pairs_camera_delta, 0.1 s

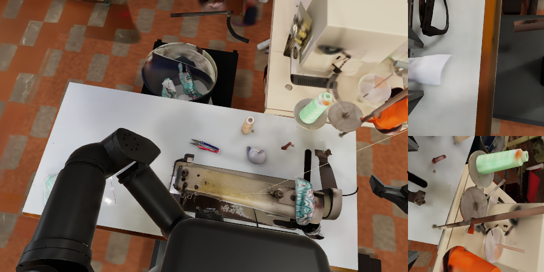R 503 94 683, -19 -57 80, 98 -20 9, 106. L 19 296 881, 2 18 98, -100 -7 3, 53. Camera 944, 0 -30 -95

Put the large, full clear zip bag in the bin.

R: grip=+1 | L: position x=+0 y=-4 z=-14 rotation rx=+0.1 ry=+0.1 rz=+0.0 grip=+1
